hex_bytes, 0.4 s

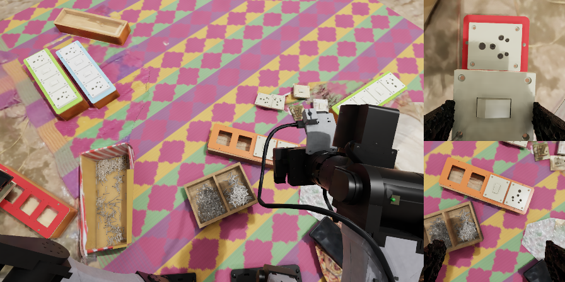R 183 468 142, -4 90 44, 100 1 7, 94. L -606 648 106, -37 91 19, 48 1 88, 72. Camera 764, 0 93 36, 100 0 0

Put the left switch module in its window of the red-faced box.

8008008008008008000007C27EE881800800800577
